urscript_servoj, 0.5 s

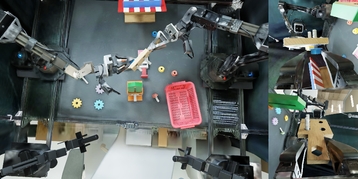R joints -30 -13 33 -92 -70 -24, -11 -69 325, -67 73 -16, -19 4 98, 38. L joints -27 -8 35 -75 -46 148, -57 9 293, 28 -95 -15, -9 13 -99, 34. Camera -311 -21 1048, 18 1 -98, 6 -100 0
servoj([-0.5214, -0.2335, 0.5704, -1.6102, -1.2187, -0.4211]) # right
rq_move(92) # right
servoj([-0.4688, -0.1399, 0.6065, -1.3128, -0.8025, 2.5879]) # left
rq_move(106) # left

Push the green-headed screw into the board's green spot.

servoj([-0.5211, -0.2335, 0.5704, -1.6078, -1.2203, -0.4218]) # right
rq_move(168) # right
servoj([-0.5552, -0.2203, 0.6683, -1.3835, -0.8725, 2.6387]) # left
rq_move(103) # left
